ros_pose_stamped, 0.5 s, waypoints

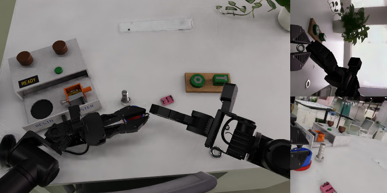R 454 -21 95, 53 77 -35, 13 -48 -87, 14. L 442 20 88, 25 -96 -8, -97 -25 0, 18. Camera 147 37 767, 47 -4 -88, -8 -100 0
right_pose: {position: {x: 0.4543, y: -0.0205, z: 0.0950}, orientation: {x: -0.817, y: 0.088, z: -0.269, w: 0.502}}
right_gripper: {position: 0.0136}
left_pose: {position: {x: 0.4423, y: 0.0202, z: 0.0876}, orientation: {x: 0.583, y: -0.449, z: 0.535, w: 0.415}}
left_gripper: {position: 0.0177}

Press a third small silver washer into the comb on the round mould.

right_pose: {position: {x: 0.4516, y: -0.0108, z: 0.0869}, orientation: {x: -0.818, y: 0.089, z: -0.267, w: 0.501}}
right_gripper: {position: 0.0140}
left_pose: {position: {x: 0.4422, y: 0.0200, z: 0.0875}, orientation: {x: 0.583, y: -0.449, z: 0.535, w: 0.415}}
left_gripper: {position: 0.0000}
